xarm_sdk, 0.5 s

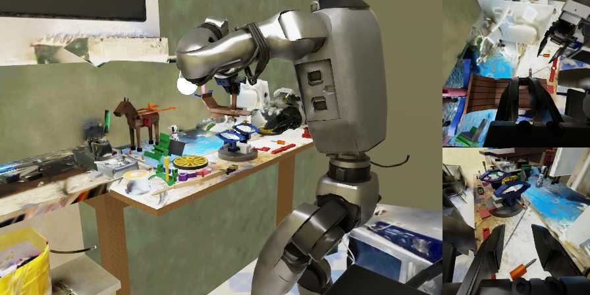R 208 -101 53, 32 90 -31, 94 -34 -1, 37. L 252 12 166, 21 -67 -71, -96 -27 -3, 12. Camera -363 749 302, 64 -71 -29, -74 -67 0
right.set_servo_cartesian([208.2, -100.8, 52.8, -178.0, -72.2, 68.4])
right.set_gripper_position(381)
left.set_servo_cartesian([252.3, 12.0, 166.3, -177.5, -44.7, -76.3])
left.set_gripper_position(122)

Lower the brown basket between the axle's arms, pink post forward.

right.set_servo_cartesian([208.4, -100.7, 53.0, -178.0, -72.2, 68.5])
right.set_gripper_position(386)
left.set_servo_cartesian([228.3, 17.2, 158.1, -179.3, -45.3, -77.4])
left.set_gripper_position(0)
